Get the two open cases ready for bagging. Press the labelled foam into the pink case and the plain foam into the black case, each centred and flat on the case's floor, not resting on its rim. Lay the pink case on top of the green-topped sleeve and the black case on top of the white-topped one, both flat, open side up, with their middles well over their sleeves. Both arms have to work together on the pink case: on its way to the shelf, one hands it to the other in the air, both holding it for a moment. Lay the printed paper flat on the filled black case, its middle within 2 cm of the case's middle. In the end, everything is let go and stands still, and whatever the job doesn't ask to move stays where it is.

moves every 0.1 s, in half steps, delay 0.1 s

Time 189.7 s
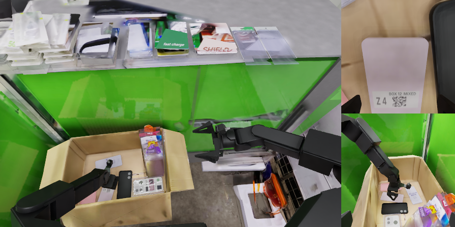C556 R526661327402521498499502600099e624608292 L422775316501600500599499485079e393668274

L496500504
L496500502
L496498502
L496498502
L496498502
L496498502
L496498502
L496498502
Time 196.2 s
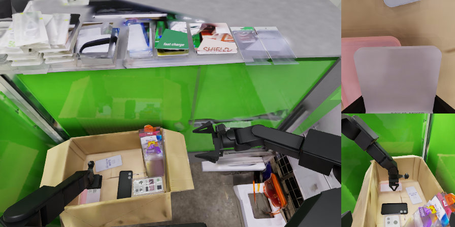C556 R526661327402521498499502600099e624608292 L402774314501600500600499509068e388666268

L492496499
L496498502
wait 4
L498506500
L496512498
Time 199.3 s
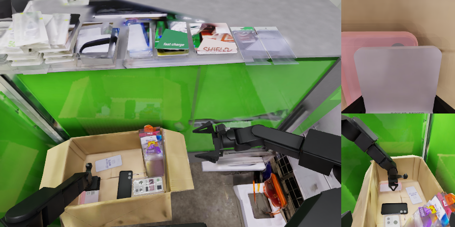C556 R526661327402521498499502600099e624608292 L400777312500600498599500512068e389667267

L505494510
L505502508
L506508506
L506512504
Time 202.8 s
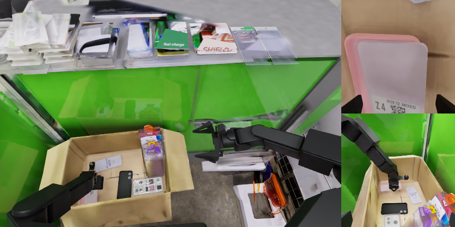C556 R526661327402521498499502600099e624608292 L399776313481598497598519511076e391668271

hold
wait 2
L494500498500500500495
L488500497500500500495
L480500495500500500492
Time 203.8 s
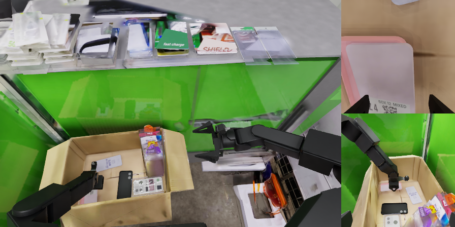C556 R526661327402521498499502600099e624608292 L402776314484599498598516508060e391668271

L459498489500494506500
L469486486500494500500
L477474485500494494500
L479476479503494488500
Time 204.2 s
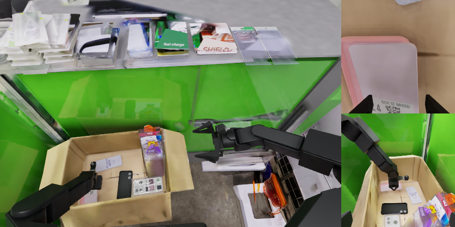C556 R526661327402521498499502600099e624608292 L399775312485599498599515508054e390667270

L491484481503494482500
L497490488503496482500
L493494488503496486500
L487496481501494488500
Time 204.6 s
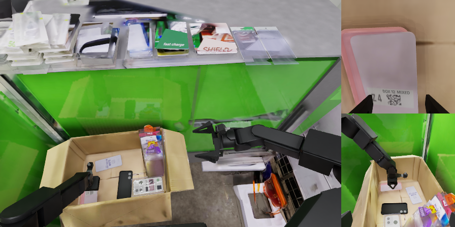C556 R526661327402521498499502600099e624608292 L401773312496600500600504508054e387664266

L485500479498494494500
L479500485498494500500
L483500489
L483500491
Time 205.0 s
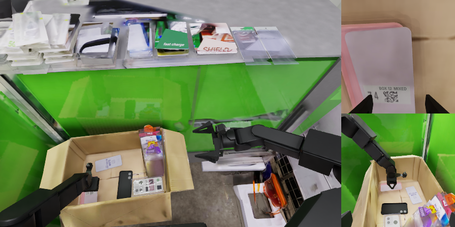C556 R526661327402521498499502600099e624608292 L401773311500600500600500508054e386664265

L483500491
L483500491
L483500491
L483500491
L483500489
L487500491
L494500498
hold
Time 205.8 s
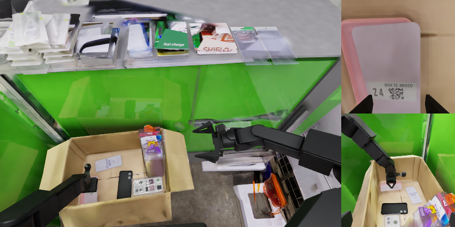C556 R526661327402521498499502600099e624608292 L400772309500600500600500509054e385663264

hold
L502502498499498508500
L506502498499498516500
L522504499497502520500
L534504502497504520500
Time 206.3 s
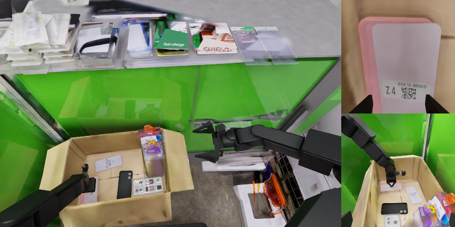C556 R526661327402521498499502600099e624608292 L395772308488599499598512516054e386664265

L544516505497508512500
L542520507500508502500
L524514506
L510512505
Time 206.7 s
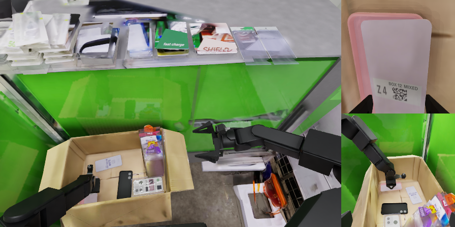C556 R526661327402521498499502600099e624608292 L399774308483598498597517514054e388666267

L510516505
L512522503
L508518501
L506512500
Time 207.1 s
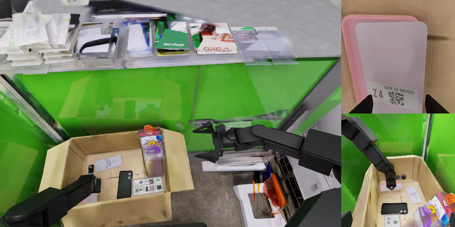C556 R526661327402521498499502600099e624608292 L400775309483598498598517514054e389667268

L506508502
L506508502
L506508502
L504506500
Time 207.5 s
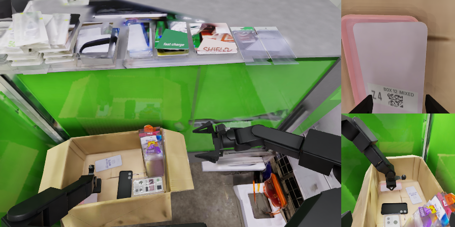C556 R526661327402521498499502600099e624608292 L400776309483598498598517514054e389668268

hold
hold
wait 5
L496500502
L490500501
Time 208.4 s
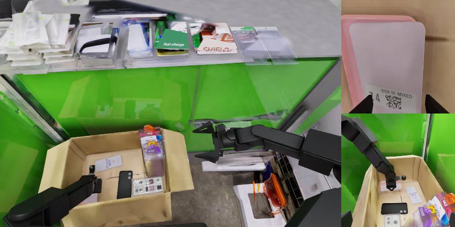C556 R526661327402521498499502600099e624608292 L401777309482598498598518513054e390668268

L484500499
L480500499
L478500497
L472498496
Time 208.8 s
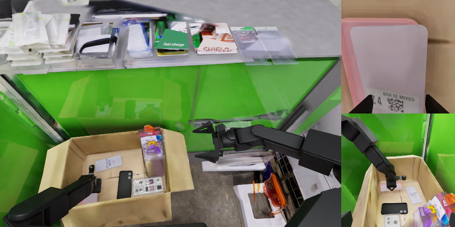C556 R526661327402521498499502600099e624608292 L400777309483599499598517512054e390668268

L472498494
L472498496
L480498497
L484496495
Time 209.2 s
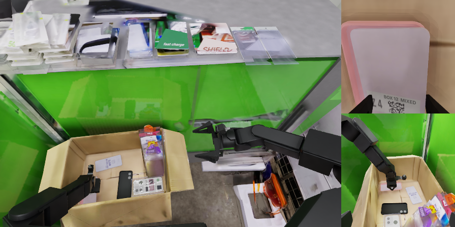C556 R526661327402521498499502600099e624608292 L398778310484599499598516512054e390668268

L492484496500500498500
L498470496501500492500
L498470498503500484500
L504476500504500474500
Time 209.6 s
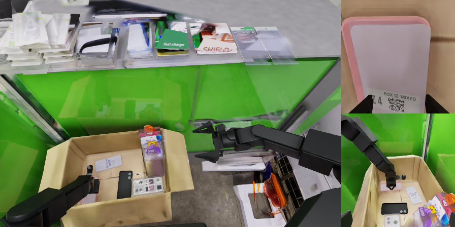C556 R526661327402521498499502600099e624608292 L398777308487599498599514510054e389667267

L504482502503498478500
L493482510505496486500
L482486503502494494500
L478488503502494500500
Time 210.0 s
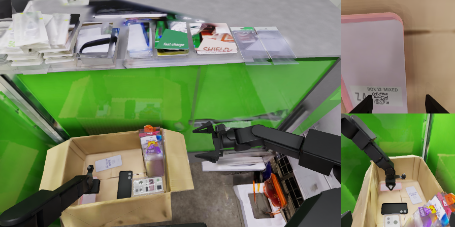C556 R526661327402521498499502600099e624608292 L402775308501600499600499507054e387665265

L480490501502494500500
L484490501
L484490499
L484490499
L484490499
L486490499
L486490499
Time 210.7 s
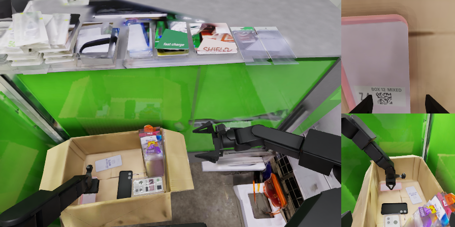C556 R526661327402521498499502600099e624608292 L401775309501600500600499508054e386665265

L488494499
L494494500
L494496500
L494496500
L494496500
L494494502
L494494502
L494496500
L494496500
L494496500
L494496500
L494496500
L494496500
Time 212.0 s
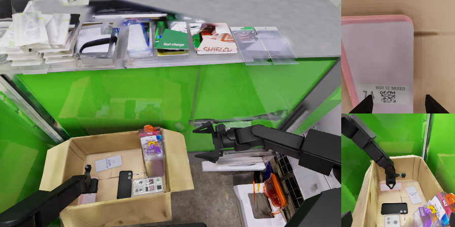C556 R526661327402521498499502600099e624608292 L400774309501600500600499509054e386664264

hold
hold
hold
hold
L502500500500500500460
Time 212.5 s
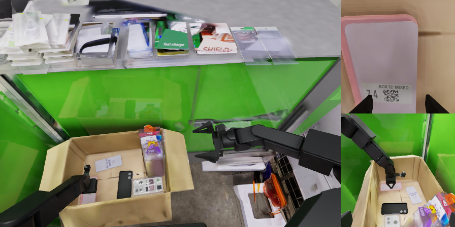C556 R526661327402521498499502600099e624608292 L399774309501600500599499510054e386664264

L500500500500500500460
L502500500500500500470
L502500500500500500491
hold
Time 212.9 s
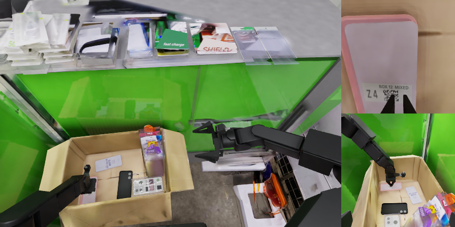C556 R526661327402521498499502600099e624608292 L399774309501600500599499510009e386664264

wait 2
L506504500
L510508501
L512510499
L516514499
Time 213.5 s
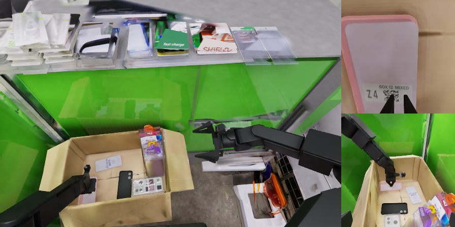C556 R526661327402521498499502600099e624608292 L399774308500600500599499510010e386664264

L516516499500498500500
L514514501
L518518503
L518520507
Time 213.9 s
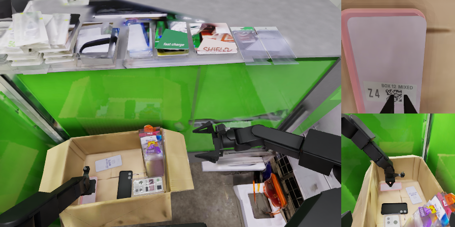C556 R526661327402521498499502600099e624608292 L399776307499600500599500512010e386665263

L514520505
L512520503
L512522505
L514520505
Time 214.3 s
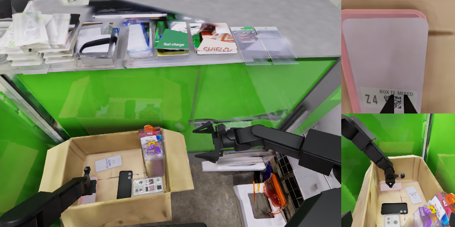C556 R526661327402521498499502600099e624608292 L399778307499600500599501513010e387666264

L500500500
L500500500500500500500
L500498500
L510500503
L510498503
L506496500
L506496500
L500496500
L494500502
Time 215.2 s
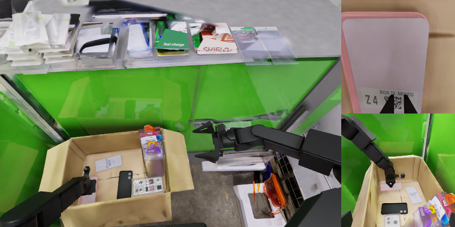C556 R526661327402521498499502600099e624608292 L398778308500600501599500513010e387667264

L488504501500502498500
L484508501
L480510501
L482512497498500502500
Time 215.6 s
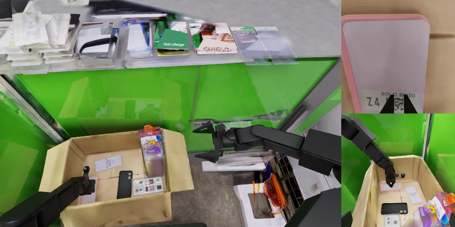C556 R526661327402521498499502600099e624608292 L397778308502600501599498511010e387666264

L482516497
L478514497
L474510494498498506500
L476506494498498506500
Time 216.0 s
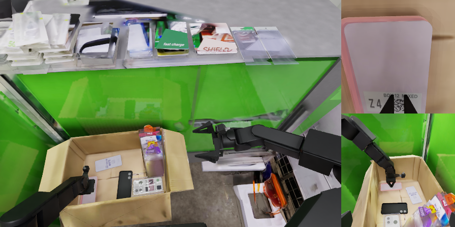C556 R526661327402521498499502600099e624608292 L397778309504600501599496510010e387667264

L478504495498498506500
L482504497
L482504499
L482508499
L482508499
L482508499
L482508499
L482506499
L500500500500500500500
hold
hold
L498502496
L498502496
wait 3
L508502499
L520502501
L528502502
L538506504
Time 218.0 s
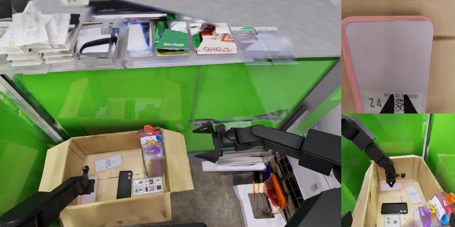C556 R526661327402521498499502600099e624608292 L397778308502600501599498511010e387667264

L548506505
L550508505
L558512506500504494500
L564516506500506494500
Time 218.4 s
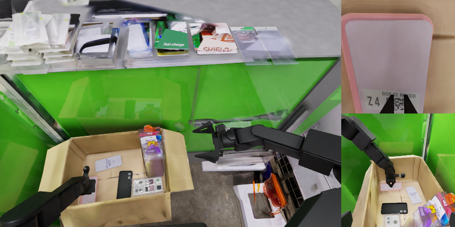C556 R526661327402521498499502600099e624608292 L398778308500600501599500513010e387667264

L570514506498506494500
L578512507499508492500
L588508510501510490500
L596506510501510488500
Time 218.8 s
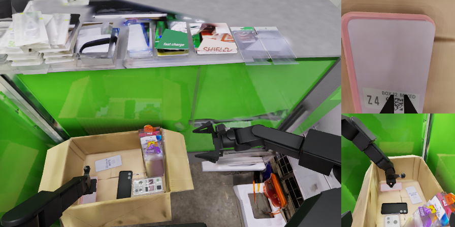C556 R526661327402521498499502600099e624608292 L399778309497600501599502516010e387667265

L582504507501510488500
L564500506501508490500
L550486505498506500500
L544474505497504508500
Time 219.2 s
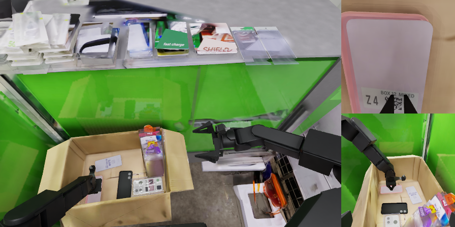C556 R526661327402521498499502600099e624608292 L406777309499600500599501514010e388668266

L546474509499506508500
L541474517502508506500
L533484516502508502500
L531496512502508498500
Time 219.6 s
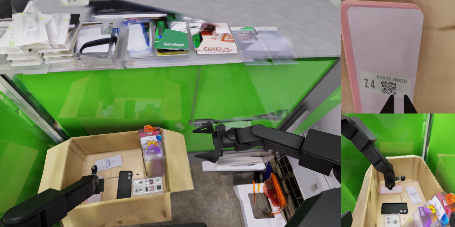C556 R526661327402521498499502600099e624608292 L408774307492600498599508515010e388667266

L525504512502506496500
L523506511502506496500
L500500500500500500500
L500500500
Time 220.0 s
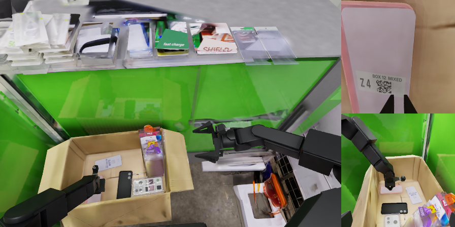C556 R526661327402521498499502600099e624608292 L409774308493600498599507514010e388667267

hold
L510500507
L509498509
L509498509
L508500504
L504500502
hold
L502500502500500500540
L504500502500502500540
L502500502500502500540
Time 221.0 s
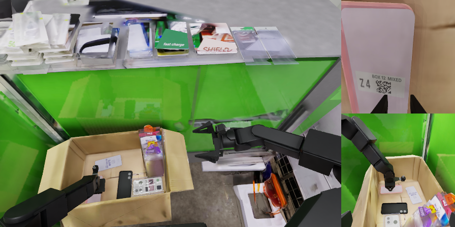C556 R526661327402521498499502600099e624608292 L409774308493600498599507514043e388667267

L502500500500500500520
L502502498500500500508
hold
hold
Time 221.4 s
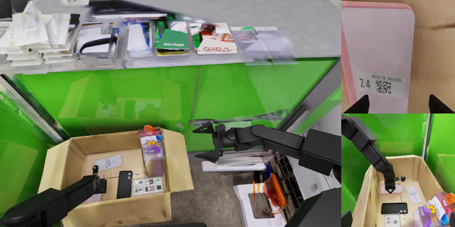C556 R526661327402521498499502600099e624608292 L409774308493600498599507514062e388667267

hold
L496504508500506498500
L487506511500508498500
L475508508502506502500
L480512507
L486514503
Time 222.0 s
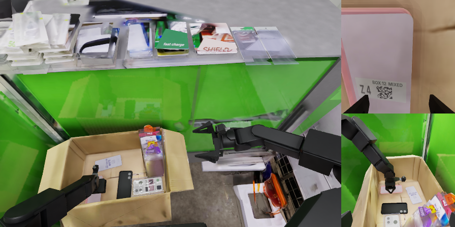C556 R526661327402521498499502600099e624608292 L408775309495600499599505510062e388667267

L490514501
L498514502
L504518502
L504516500
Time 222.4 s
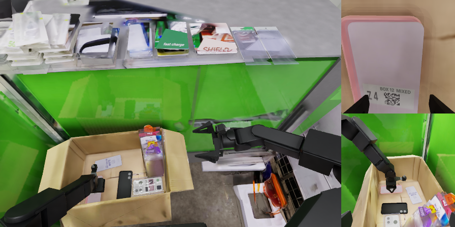C556 R526661327402521498499502600099e624608292 L406776310494600501599506510062e389667267

L502514494
L502510494
L500510494
L500510494
L502510494
L502508494
L502508494
L502508494
L502508494
L502508494
L502508496
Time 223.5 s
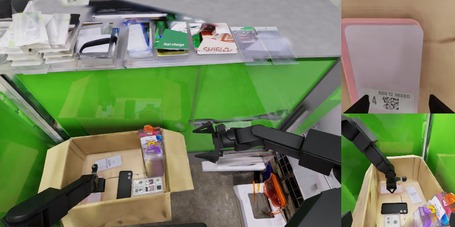C556 R526661327402521498499502600099e624608292 L406777310494600501599506510062e389668268

L502506498
hold
hold
hold
L500500500500502500460
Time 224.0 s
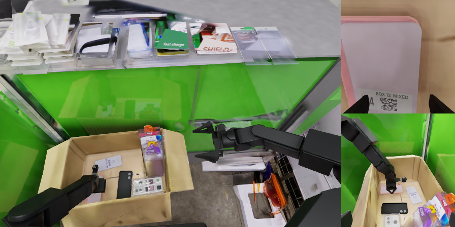C556 R526661327402521498499502600099e624608292 L407778310494600500599506510062e390668268

L500500500500502500460
L500500500500500500466
L500500500500500500486
hold
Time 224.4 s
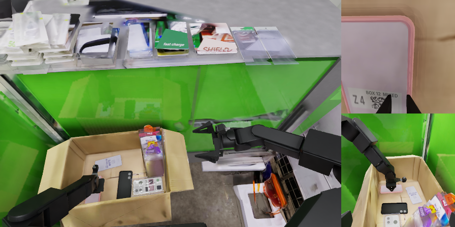C556 R526661327402521498499502600099e624608292 L407778310494600500599506509015e390669268

hold
hold
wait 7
L500500502500500500511
L500500500500500500511
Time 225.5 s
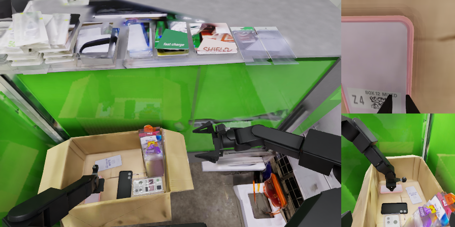C556 R526661327402521498499502600099e624608292 L407778310494600500599506509016e390669268

L498500500500500500506
hold
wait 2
L488490501500500498500
L478478501500500494500
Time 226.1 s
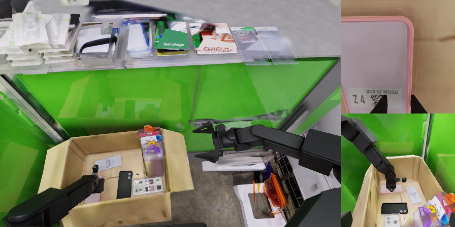C556 R526661327402521498499502600099e624608292 L407778310495600500600505508024e389668268

L468478502500498494500
L460482501
L458488501502492500500
L470488502502494496500
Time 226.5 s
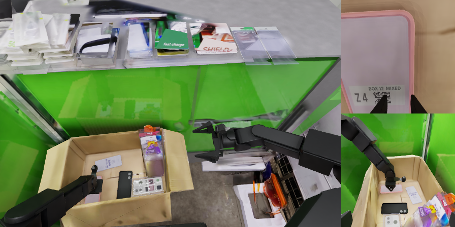C556 R526661327402521498499502600099e624608292 L405777308499600499600501506024e388667266

L468486502502496496500
L466486504502494498500
L470486506502492502500
L481488509502494502500
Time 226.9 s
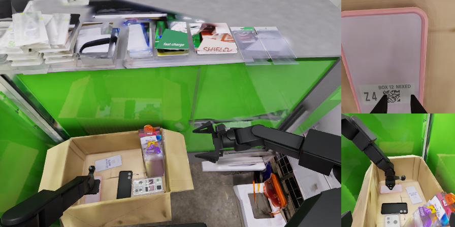C556 R526661327402521498499502600099e624608292 L403777308501600499600499506024e387666265

L489488509
L490488507
L490488507
L490488507
L490488507
L490488507
L490490503
L494494504
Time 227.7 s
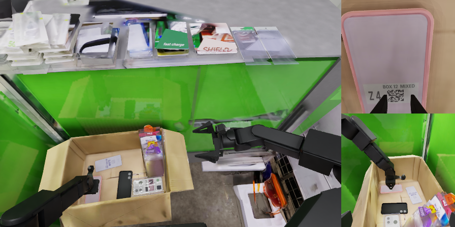C556 R526661327402521498499502600099e624608292 L402776308501600499600499507024e387666265

L500496504
L502496504
L502496504
L502496504
L502496504
L502498504
L500498504
L500498504
L500498504
L500498504
L500498504
L500498504
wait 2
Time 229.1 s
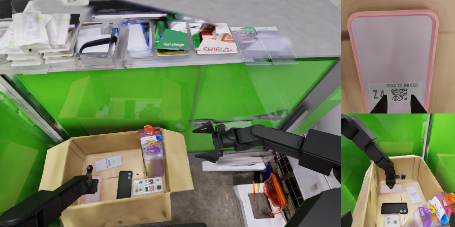C556 R526661327402521498499502600099e624608292 L401776308501600499600499508024e387666265

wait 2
L498504504
L494508506500496500500
L494508508
L498512504
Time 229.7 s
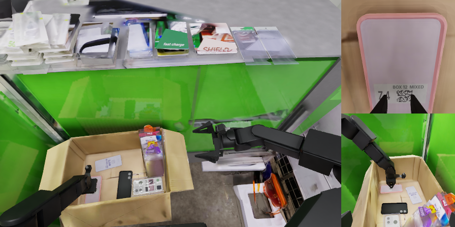C556 R526661327402521498499502600099e624608292 L399776309500600499599500510024e387666265

L504518498
L510522499
L516524499
L518524499
